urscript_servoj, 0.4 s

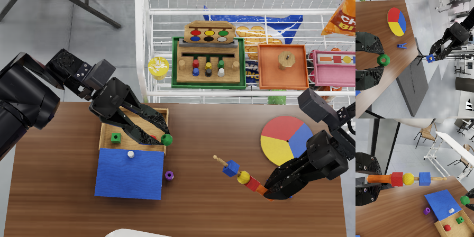R joints -65 -77 74 -117 -57 53 70, 264 -201 213, -39 68 -62, 75 -15 -64, 16. L joints -56 37 -68 -75 36 -5 -84, 385 18 202, -48 -77 -42, -85 52 2, 23. Camera 148 -12 1070, 31 0 -95, -2 -100 0
servoj([-1.1299, -1.3508, 1.2904, -2.0492, -0.9959, 0.9248, 1.2182]) # right
rq_move(212) # right
servoj([-0.9859, 0.6531, -1.1801, -1.3167, 0.6262, -0.0803, -1.4606]) # left
rq_move(192) # left

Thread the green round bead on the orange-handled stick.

rq_move(255) # right
servoj([-0.8921, 0.6074, -1.1158, -1.3173, 0.8253, -0.0959, -1.4721]) # left
rq_move(255) # left
